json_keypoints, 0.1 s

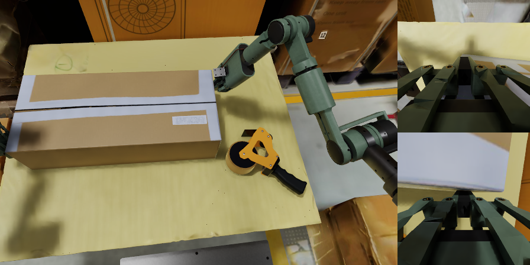R 682 -103 111, 24 30 -92, 97 4 26, 0. L 499 522 101, -15 -10 -98, 99 3 -15, 0. Camera 148 67 860, 43 -11 -89, -12 -99 7
{"right": {"points": [653.9, -139.3, 222.3, 672.5, -103.8, 108.7, 691.8, -103.1, 113.9]}, "left": {"points": [517.2, 534.9, 218.7, 509.1, 522.7, 99.2, 489.3, 522.1, 102.2]}}

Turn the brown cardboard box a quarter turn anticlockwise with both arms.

{"right": {"points": [659.3, -145.1, 232.5, 678.6, -108.4, 119.5, 697.9, -107.5, 124.8]}, "left": {"points": [512.3, 539.2, 227.0, 503.6, 526.2, 107.6, 483.9, 525.1, 110.8]}}
